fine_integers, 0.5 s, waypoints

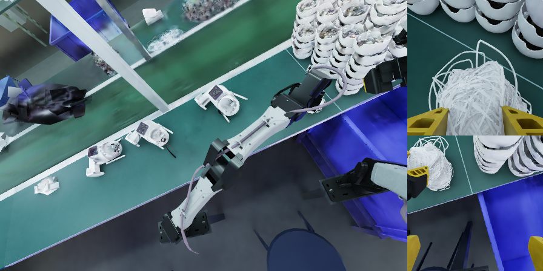R 209 -403 248, 38 -6 -92, -15 -99 0, 93. L 338 -294 88, 51 -57 -65, -75 -66 -1, 38. Camera 6 6 719, 43 18 -89, -22 -93 -29
20863,-40305,24829,30444,-2275,6067,9315,33817,-29364,8840,23519,-10659,10925,3802

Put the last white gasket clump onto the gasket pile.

20950,-40271,24778,30503,-2281,5958,9396,33584,-29658,9022,23438,-10595,10919,0
